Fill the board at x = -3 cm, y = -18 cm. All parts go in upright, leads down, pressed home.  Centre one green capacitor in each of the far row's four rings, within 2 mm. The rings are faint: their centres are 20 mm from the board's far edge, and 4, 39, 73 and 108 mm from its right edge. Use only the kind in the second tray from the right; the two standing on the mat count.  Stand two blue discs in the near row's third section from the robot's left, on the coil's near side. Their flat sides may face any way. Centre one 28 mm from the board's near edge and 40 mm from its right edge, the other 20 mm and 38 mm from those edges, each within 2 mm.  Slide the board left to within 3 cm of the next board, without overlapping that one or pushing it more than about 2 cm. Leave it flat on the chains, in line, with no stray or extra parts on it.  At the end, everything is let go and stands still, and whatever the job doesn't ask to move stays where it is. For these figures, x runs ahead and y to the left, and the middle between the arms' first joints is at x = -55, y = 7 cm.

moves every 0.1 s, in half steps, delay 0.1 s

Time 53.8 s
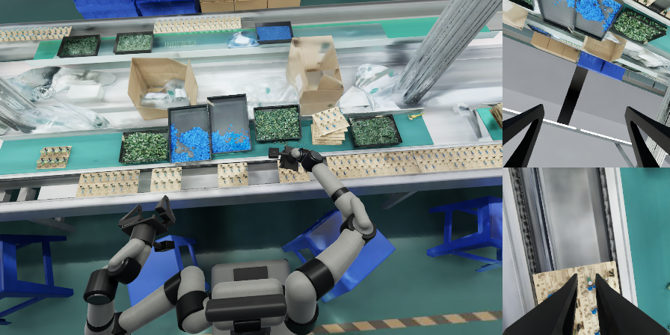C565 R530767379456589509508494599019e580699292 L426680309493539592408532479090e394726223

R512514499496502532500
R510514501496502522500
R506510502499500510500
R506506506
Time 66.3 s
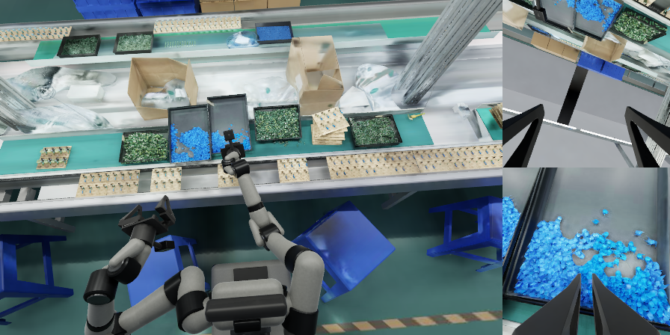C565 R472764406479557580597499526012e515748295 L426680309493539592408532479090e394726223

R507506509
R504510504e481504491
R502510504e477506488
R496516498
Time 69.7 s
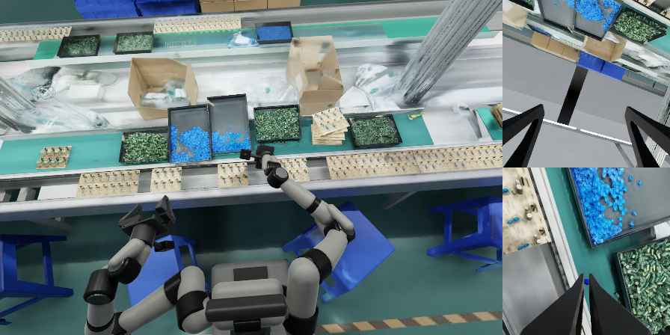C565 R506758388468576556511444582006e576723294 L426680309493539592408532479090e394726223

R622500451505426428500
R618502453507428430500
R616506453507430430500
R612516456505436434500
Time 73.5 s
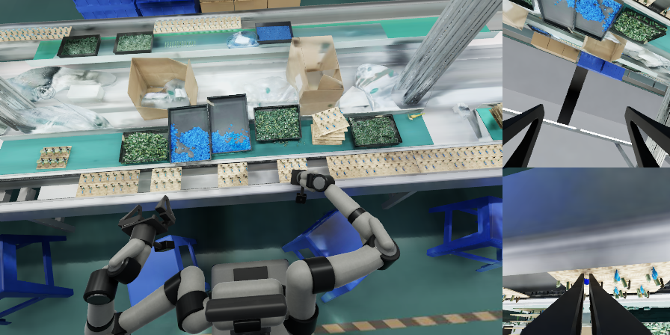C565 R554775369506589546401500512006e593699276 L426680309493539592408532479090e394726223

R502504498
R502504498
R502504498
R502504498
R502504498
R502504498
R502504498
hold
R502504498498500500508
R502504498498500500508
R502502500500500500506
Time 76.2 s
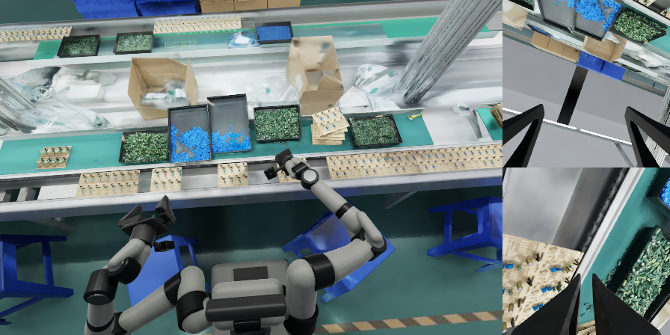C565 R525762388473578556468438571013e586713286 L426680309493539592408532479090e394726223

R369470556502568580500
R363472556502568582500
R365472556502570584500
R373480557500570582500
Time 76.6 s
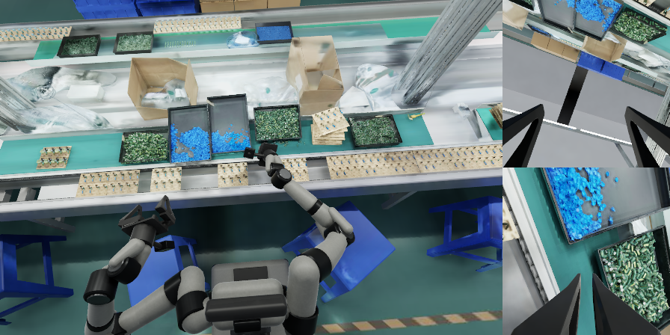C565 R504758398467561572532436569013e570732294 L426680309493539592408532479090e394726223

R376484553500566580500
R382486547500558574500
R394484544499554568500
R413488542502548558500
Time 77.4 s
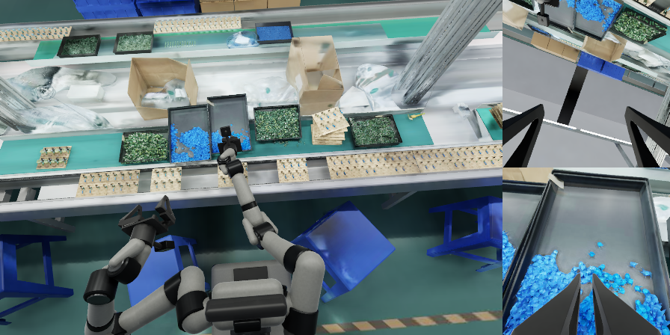C565 R468760416487540591599497515013e508744296 L426680309493539592408532479090e394726223

R493506517502506504500e477472506
R501496516e486482505
R495492512
R497486508
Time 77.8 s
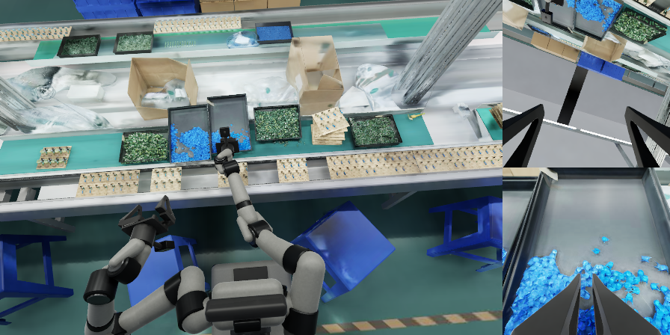C565 R467764417489541591599498512013e504740297 L426680309493539592408532479090e394726223

R505484508
R505484508
R505484508
R506484506
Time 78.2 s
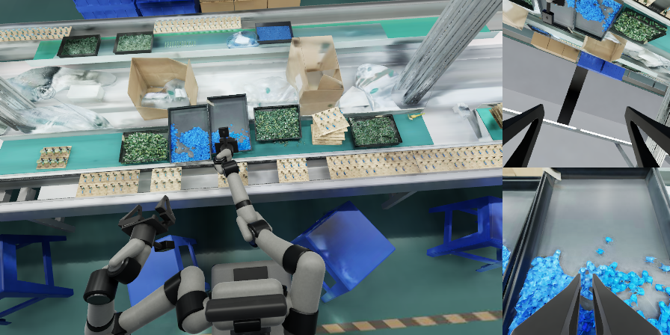C565 R466764417489541591599498513013e504739297 L426680309493539592408532479090e394726223

R506484506
R504488506
R506490504
R502492502
hold
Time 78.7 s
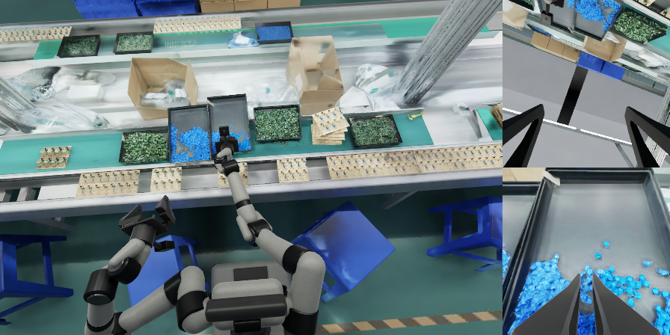C565 R467763418489540591599498512013e504739297 L426680309493539592408532479090e394726223

hold
hold
R498506502
R498508506
R496514506
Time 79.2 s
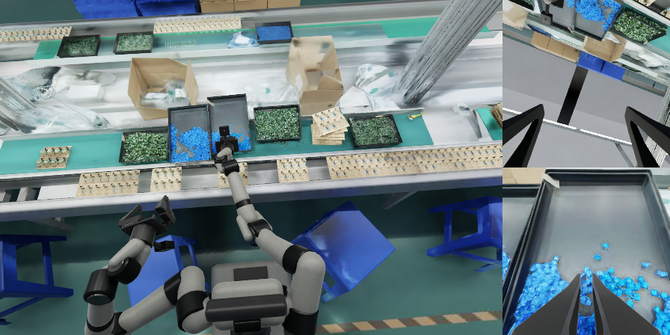C565 R467763419489539591599499512013e504739298 L426680309493539592408532479090e394726223

R496514502
R496514500
R496510500
R498512498
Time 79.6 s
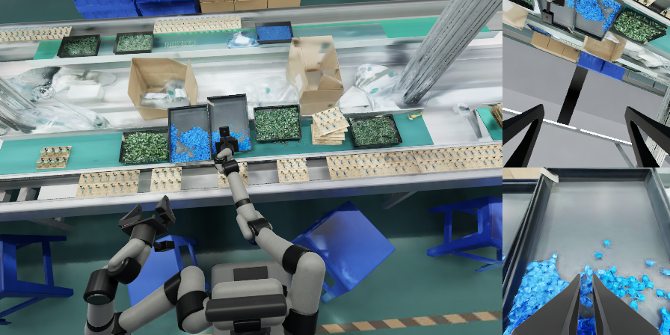C565 R467765419489539591599499512013e504737298 L426680309493539592408532479090e394726223

R498506498
R498506498
R500510498
R500510498
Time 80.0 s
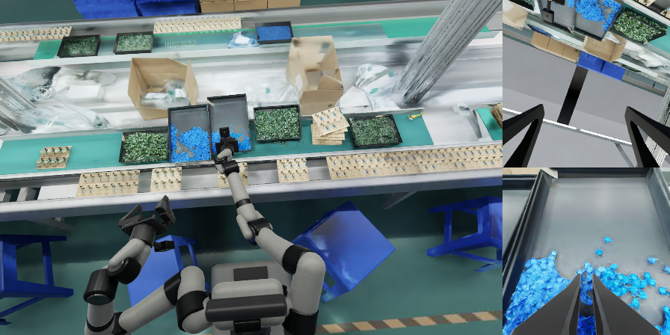C565 R467766419489539592599499512013e504737298 L426680309493539592408532479090e394726223

R500508498
R500508498
R500506498
R500506498
R498508498
R500500500
R500500500
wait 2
R500500500500500500494
R500500500500500500494
hold
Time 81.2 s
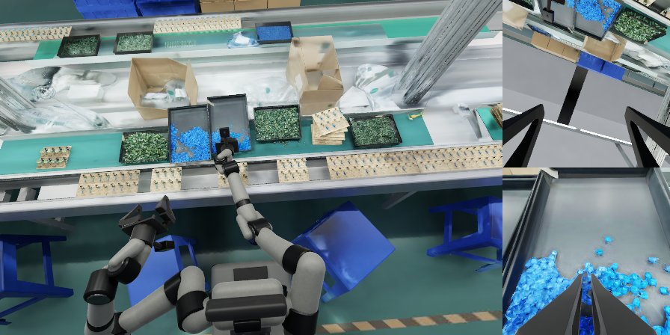C565 R466766419489539592599499512008e504737298 L426680309493539592408532479090e394726223

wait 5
R500492500
R500484500
R506470496500496496500
R513458491501492492500
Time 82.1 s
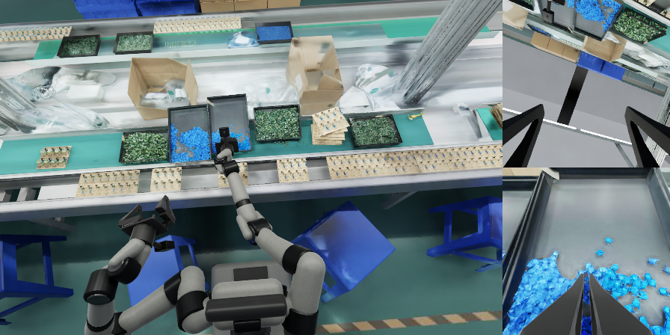C565 R466764419489539591599498513006e505739298 L426680309493539592408532479090e394726223

R544464475502474472500
R573482457500456452500
R608504446499446436500
R625514441499442428500
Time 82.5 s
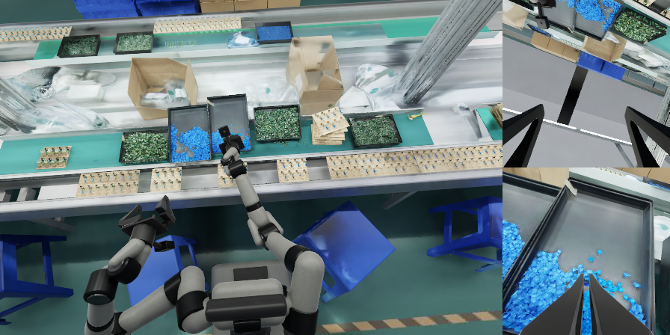C565 R473756412476542588590477536006e519747296 L426680309493539592408532479090e394726223

R627502443504438422500
R585488468506460450500
R591492467504460448500
R591494443503438432500
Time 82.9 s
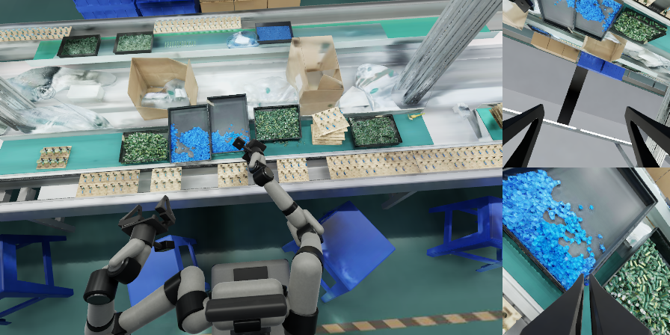C565 R493758402466554577555445563006e556744295 L426680309493539592408532479090e394726223

R631496432504426414500
R653492443507430412500
R639496436504428414500
R628506429502426416500
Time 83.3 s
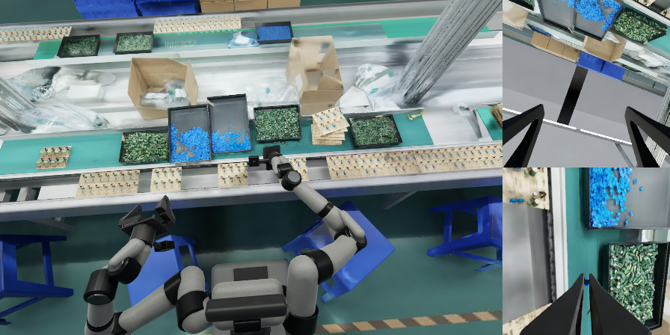C565 R517759387466575557474434571006e585719286 L426680309493539592408532479090e394726223

R628506431504428416500
R621508439504434422500
R611512442501438428500
R600514453503448436500
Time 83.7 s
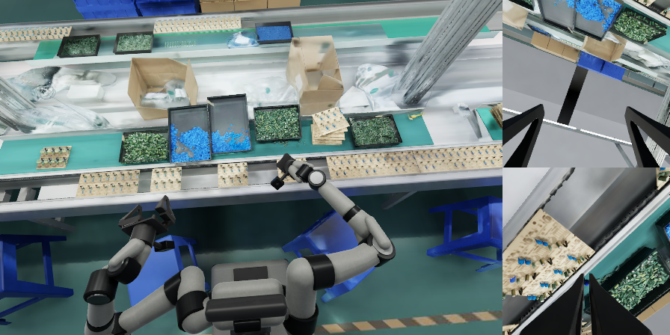C565 R535760375482586547420459544006e593704278 L426680309493539592408532479090e394726223

R589516461502454444500
R567520469501462456500
R552522476501466464500
R533526486500480478500
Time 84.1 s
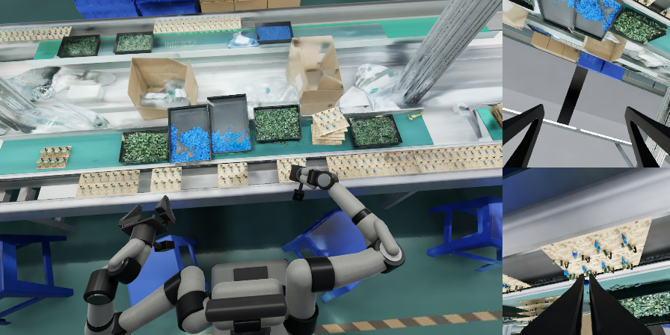C565 R551765368501589546402493516006e595698274 L426680309493539592408532479090e394726223

R514528495499492492500
R502524500
R500522500
R498512500
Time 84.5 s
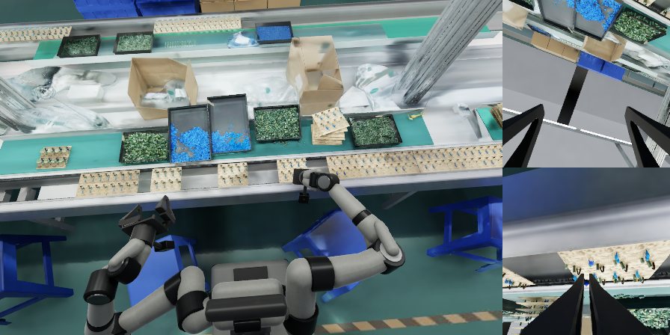C565 R555768367505589546400500510006e595698273 L426680309493539592408532479090e394726223

R498506500
hold
hold
hold
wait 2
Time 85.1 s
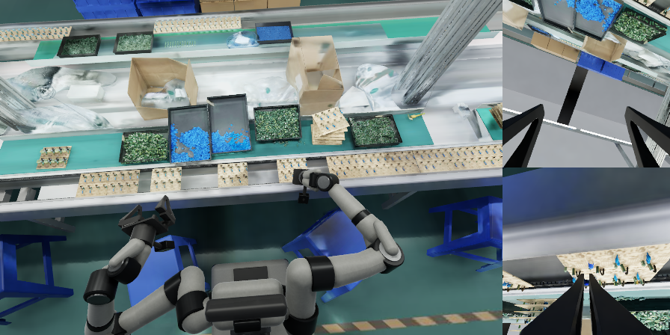C565 R555769367504589546400500510006e595699274 L426680309493539592408532479090e394726223

R498510498
R498516498
R496520498
R496518498
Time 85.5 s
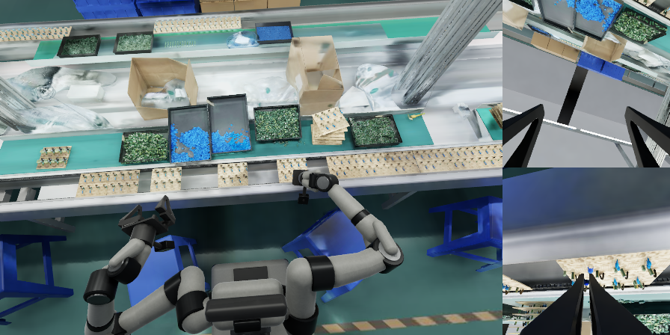C565 R554772366504589545400500509006e595700274 L426680309493539592408532479090e394726223

R498512502
R500508502
R500508502
R500508502
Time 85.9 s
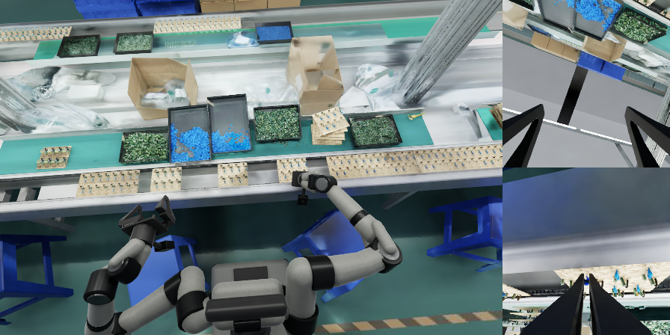C565 R554773366504589545400500509006e595701274 L426680309493539592408532479090e394726223

R500512502
R502514502
R502510504
R502506504
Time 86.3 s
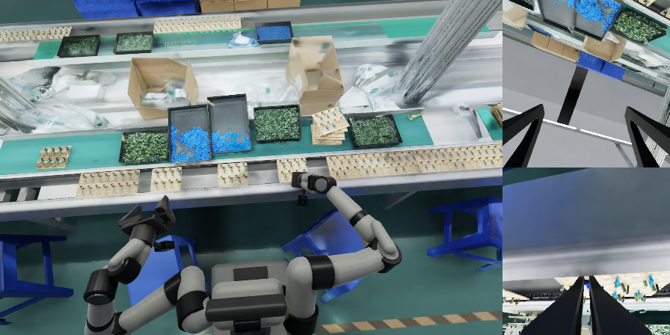C565 R554775366504589545400500508006e595702274 L426680309493539592408532479090e394726223

R502506504
R502506504
R502506504
R502506504
R502506504
R502506504
R500504500
R500502496
R500496494
R500492494
R500486498
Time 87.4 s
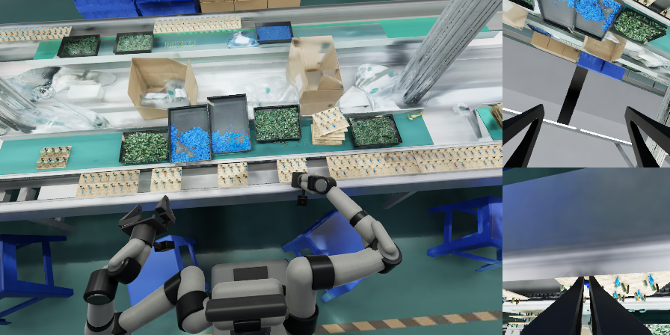C565 R554775366504589545400500509006e595701274 L426680309493539592408532479090e394726223

R500480502
R500480506
R503480512
R503488510
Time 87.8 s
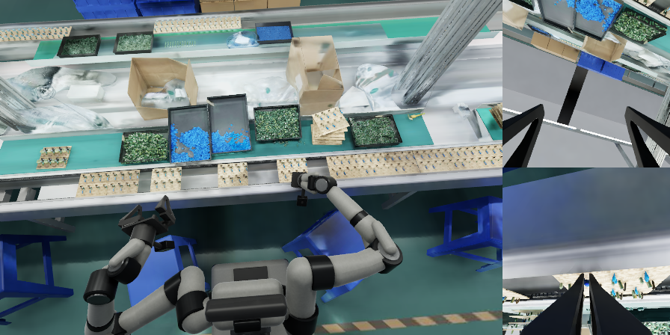C565 R553774366503590544400499509006e595701274 L426680309493539592408532479090e394726223

R503494508
R500496506
R500494504
R502494504
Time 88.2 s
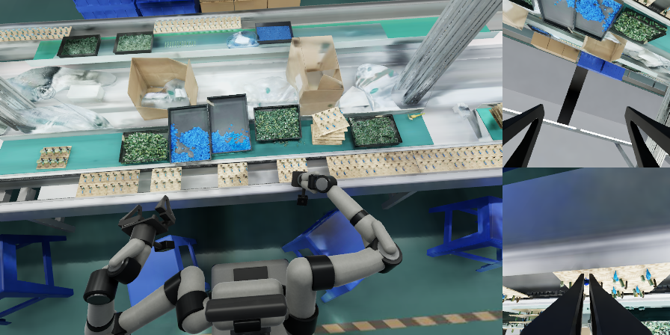C565 R554774366503590544400499509006e595701274 L426680309493539592408532479090e394726223

R504494504
R502494504
R502494504
R502496502
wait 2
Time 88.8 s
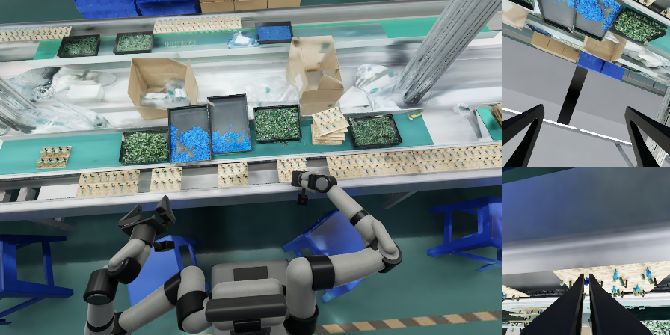C565 R554773367504589545400499509006e595701274 L426680309493539592408532479090e394726223

R502496502
R502494504
R502494506
R504496504
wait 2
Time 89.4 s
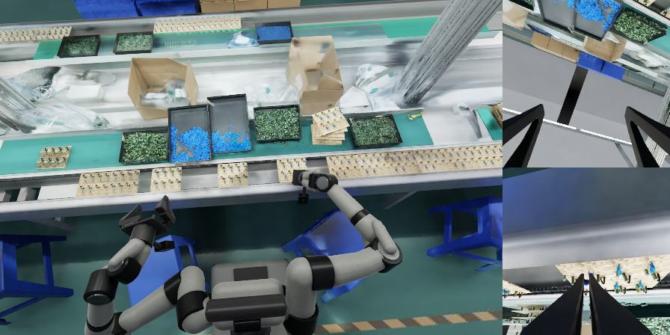C565 R555772368504589545400500510006e595701275 L426680309493539592408532479090e394726223

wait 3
R496500500
R496504500
R498506500
R500510500
R500512498
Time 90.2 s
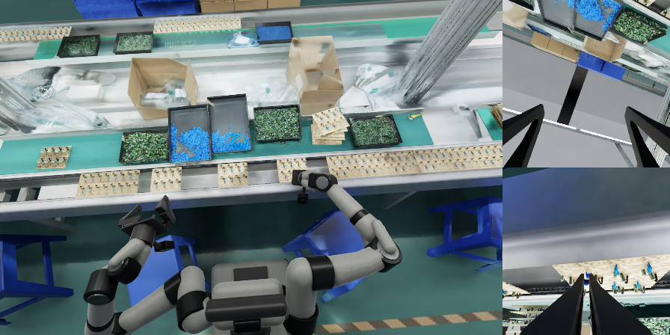C565 R554772368504589545400499509006e595701275 L426680309493539592408532479090e394726223

R500512498
R500514498
R500516498
R502520498
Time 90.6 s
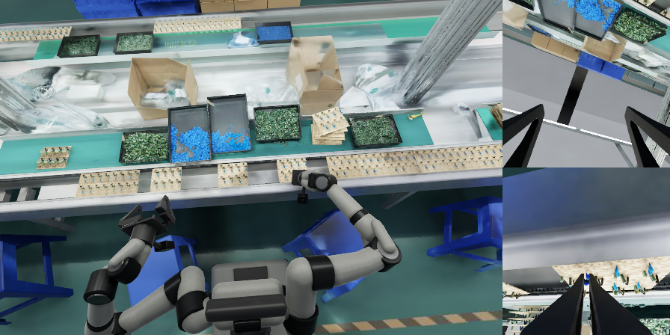C565 R554773368504589545400500509006e595701275 L426680309493539592408532479090e394726223

R502522498
R500518498
R498512498
R498508498
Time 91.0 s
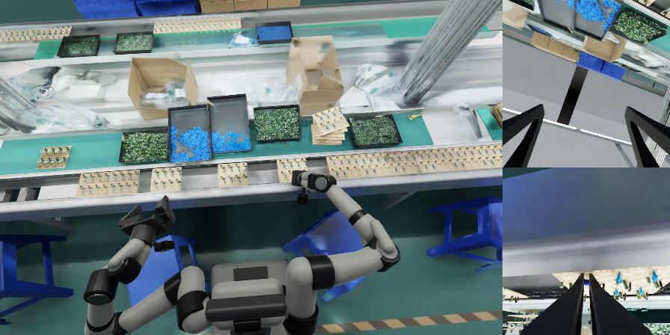C565 R554775368504589545400500509006e595703275 L426680309493539592408532479090e394726223

R500508498
R500508498
R500508498
R500506498
R500506498
R500506498
R500504498500500500508
R500504498500500500508
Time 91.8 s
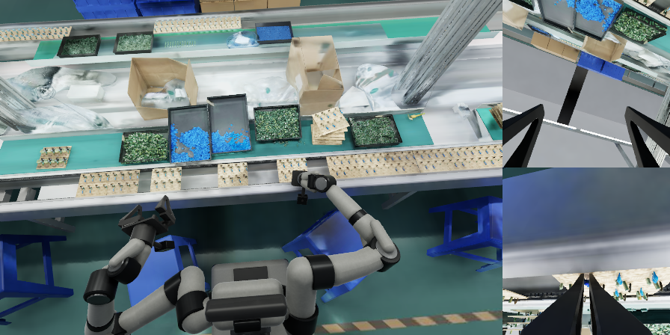C565 R554775368504589546400500509007e595703275 L426680309493539592408532479090e394726223

R500504496500500500506
R498506494
R498506494
R500506496
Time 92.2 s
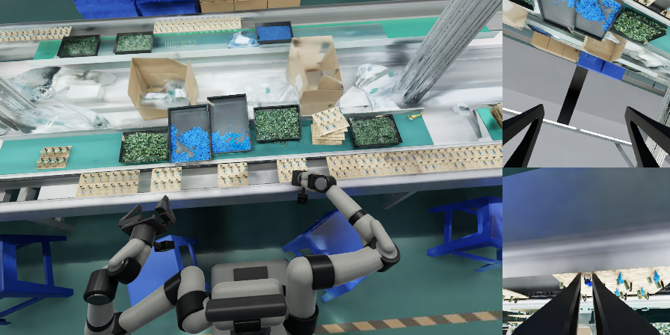C565 R554775368504589546400500509012e595703275 L426680309493539592408532479090e394726223

R500500496
R498494494
R498484494
R500472496
R502462500494508504500
R508454507489518507500
R521458518478544520500
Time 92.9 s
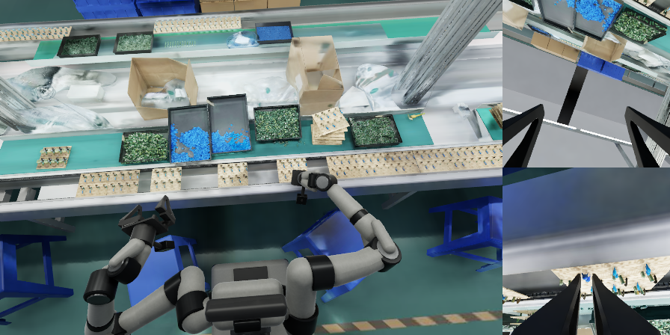C565 R554772367503591542401497514013e595701276 L426680309493539592408532479090e394726223

R526464526467566534500
R530472532461580541500
R528478532459584545500
R526486530459580543500
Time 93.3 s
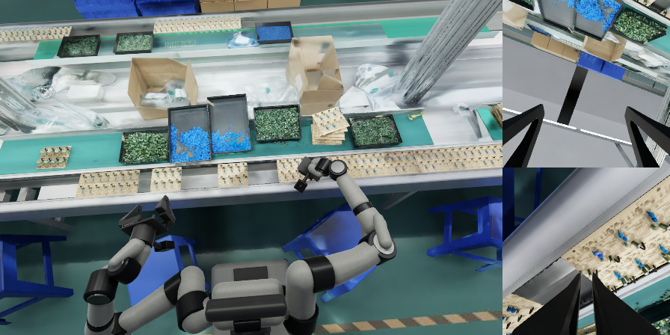C565 R560768370494598518422484560013e592701280 L426680309493539592408532479090e394726223

R522490528461576541500
R516494525467566536500
R512498523472556532500
R511504519476544528500
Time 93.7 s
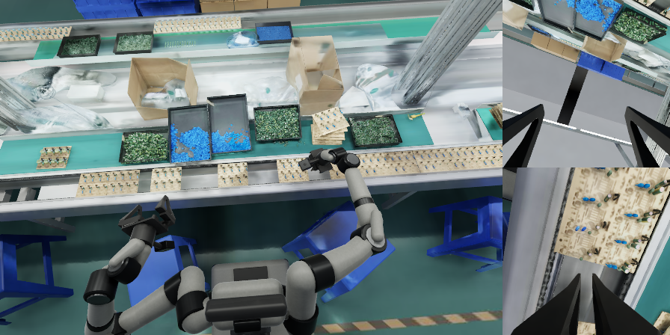C565 R566768376472596501467489594013e588705286 L426680309493539592408532479090e394726223

R509510515478538524500
R501518510485524515500
R495520512491512509500e478504520
R493510508498504504500e485498515
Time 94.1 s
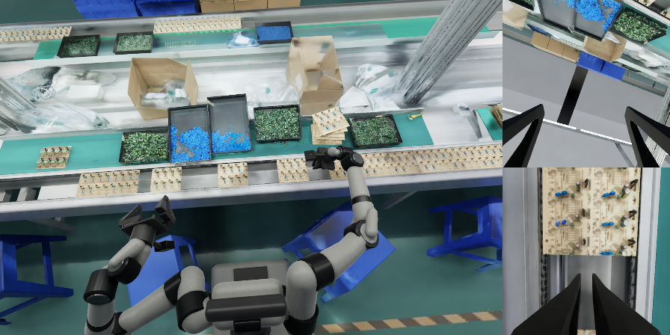C565 R568772378460591497491499600013e585708289 L426680309493539592408532479090e394726223

R496496506
R491480509
R495480508
R496484506
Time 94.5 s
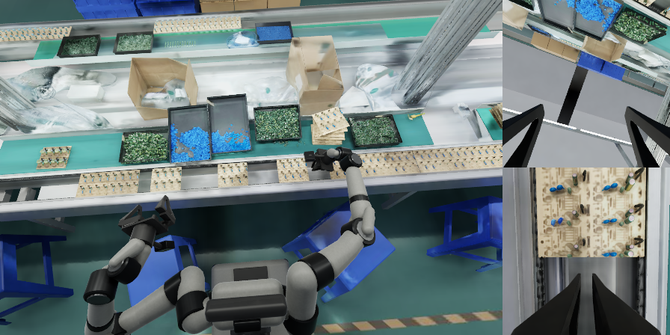C565 R568775378459591495493502600013e583709291 L426680309493539592408532479090e394726223

R496484506
R498488506
R500492504
R500496502
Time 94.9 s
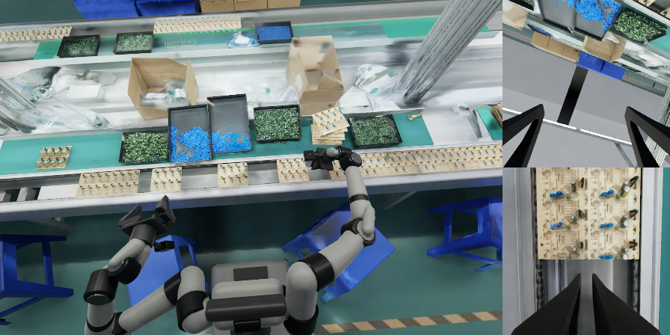C565 R567773378459591496493501600013e583709291 L426680309493539592408532479090e394726223

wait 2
R498512500
R494526502
R492532499
R488532497
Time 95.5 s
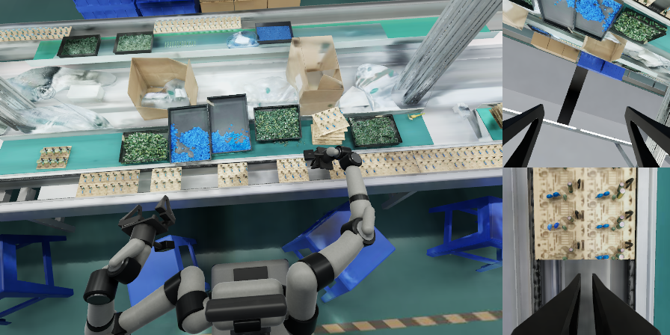C565 R567773380458591498493499600013e583709291 L426680309493539592408532479090e394726223

R488526493
R484518495
R472514494
R466510493e496490502
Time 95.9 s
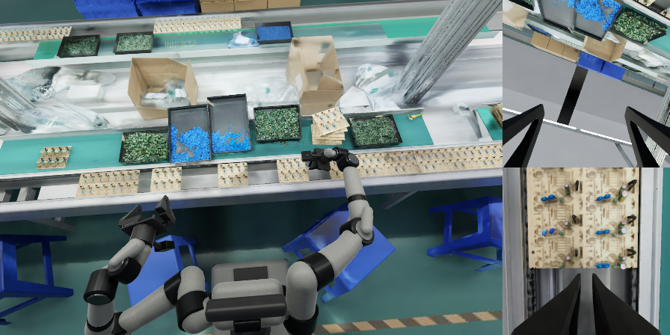C565 R564776380458591498493499600013e582710291 L426680309493539592408532479090e394726223

R450508492e496486502
R500500500500500500500
R500500500500500500500
R514500505
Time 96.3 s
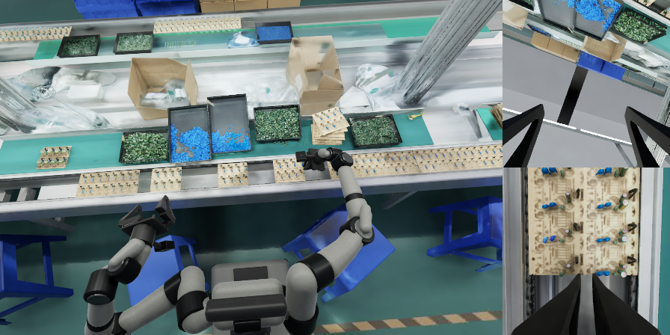C565 R559775380458591498491498600013e582708292 L426680309493539592408532479090e394726223

R504506500
R498508496
R492494493
R485480489
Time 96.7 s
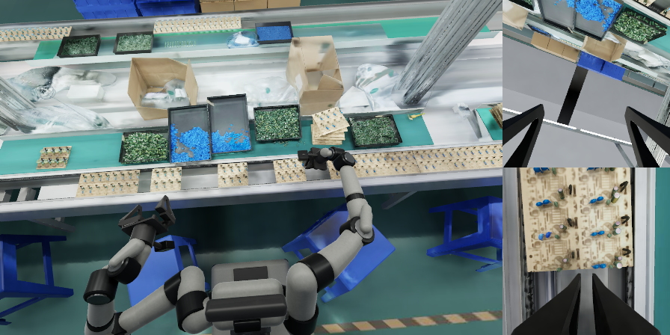C565 R561775380458591499494498600013e582707291 L426680309493539592408532479090e394726223

R451458486
R425446484500500498500
R411446481
R417450484498496500500
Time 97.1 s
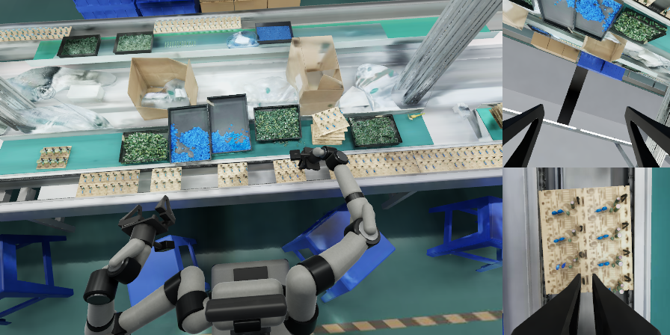C565 R546766376458591497493499600013e583702289 L426680309493539592408532479090e394726223

R439456485
R451460488
R467466491
R484470497
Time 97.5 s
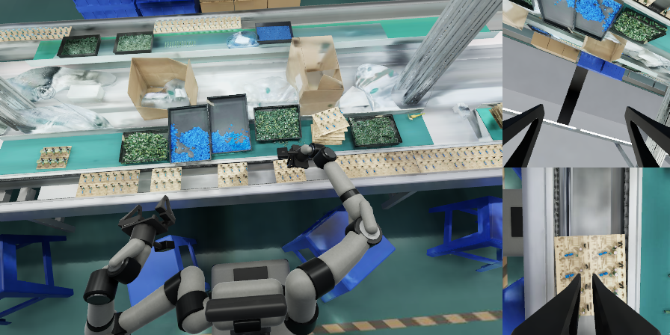C565 R537759374458591497492500600013e583698289 L426680309493539592408532479090e394726223

R496482500
R496494496
R498500496
R498502496
